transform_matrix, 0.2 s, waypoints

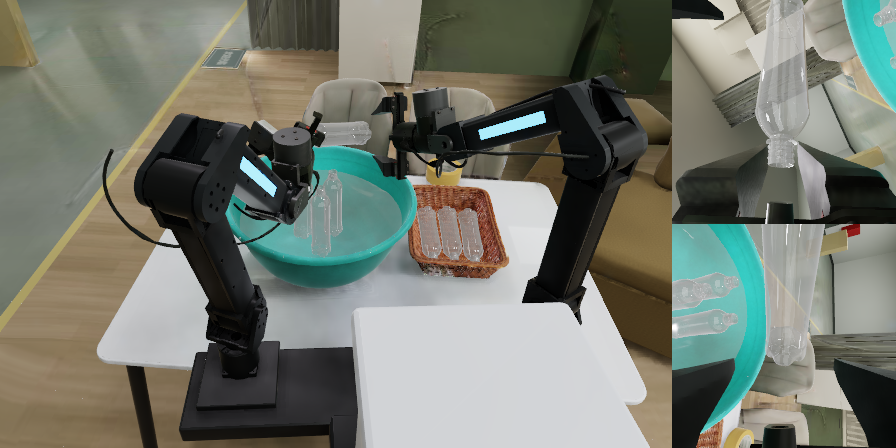R 431 -8 376, 79 49 -38, 42 3 91, 85. L 386 143 405, 100 -8 1, 4 45 -89, 25. Camera -466 128 847, 78 -5 -62, -5 -100 1
right matrix: -0.455 0.415 0.788 0.431 0.873 0.032 0.487 -0.008 0.177 0.909 -0.377 0.376; gripper: 0.085
left matrix: -0.072 0.043 0.996 0.386 -0.889 0.451 -0.084 0.143 -0.453 -0.891 0.006 0.405; gripper: 0.025

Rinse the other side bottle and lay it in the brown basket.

right matrix: -0.462 0.394 0.794 0.431 0.870 0.027 0.493 -0.006 0.173 0.919 -0.355 0.384; gripper: 0.086
left matrix: -0.044 0.056 0.997 0.381 -0.902 0.428 -0.063 0.141 -0.431 -0.902 0.032 0.405; gripper: 0.000
